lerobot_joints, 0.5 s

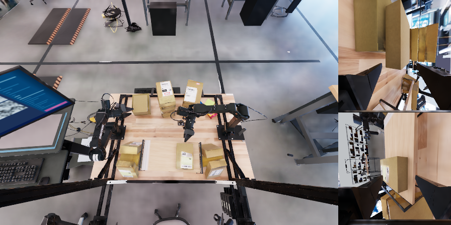R joints -7 97 76 -52 -54 13, -96 -94 212, -78 27 -56, 57 -4 -82, 75. L joints 93 26 21 -50 57 -33, 129 318 160, 35 -82 -45, 6 -46 89, 79. Camera -302 8 1051, 43 1 -90, 0 -100 -1
{"right_j1.pos": -6.6, "right_j2.pos": 96.7, "right_j3.pos": 76.0, "right_j4.pos": -51.5, "right_j5.pos": -54.2, "right_j6.pos": 13.2, "right_grip.pos": 95, "left_j1.pos": 93.3, "left_j2.pos": 25.7, "left_j3.pos": 20.8, "left_j4.pos": -49.7, "left_j5.pos": 57.1, "left_j6.pos": -33.1, "left_grip.pos": 99}

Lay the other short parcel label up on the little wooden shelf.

{"right_j1.pos": -5.9, "right_j2.pos": 97.6, "right_j3.pos": 78.2, "right_j4.pos": -47.1, "right_j5.pos": -45.2, "right_j6.pos": 3.9, "right_grip.pos": 95, "left_j1.pos": 78.9, "left_j2.pos": 25.1, "left_j3.pos": 28.1, "left_j4.pos": -55.6, "left_j5.pos": 42.6, "left_j6.pos": -28.9, "left_grip.pos": 100}
